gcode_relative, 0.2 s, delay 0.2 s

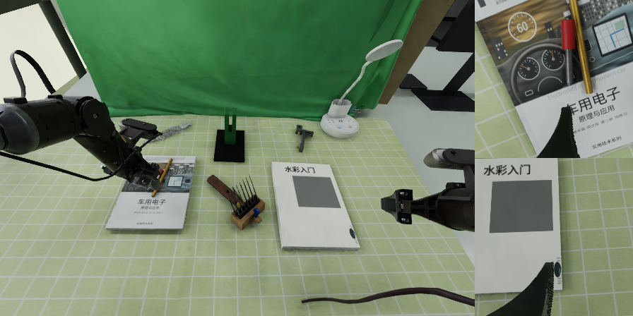R 220 -308 173, 56 -2 -83, -3 -100 0, 98. L 311 251 102, 18 -10 -98, -35 -94 3, 63. Camera 13 38 515, 67 -2 -74, 1 -100 4

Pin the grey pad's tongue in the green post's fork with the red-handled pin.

T1 G91 G1 X0.0 Y0.0 Z0.0 A0.0 B0.0 C0.0 S99.0
T2 G91 G1 X6.7 Y3.2 Z-1.2 A0.4 B0.6 C0.4 S64.1
